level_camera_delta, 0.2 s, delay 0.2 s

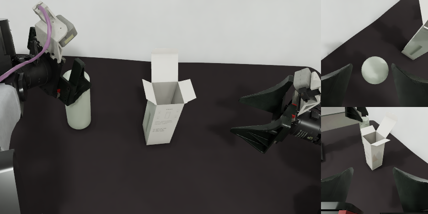R 256 478 368, -93 5 37, 37 1 93, 87. L -111 503 454, 59 33 74, 77 2 -63, 86. Camera 687, 13 79 60, 99 -17 0

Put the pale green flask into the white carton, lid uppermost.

R500500500500500500501 L504518498495499499501
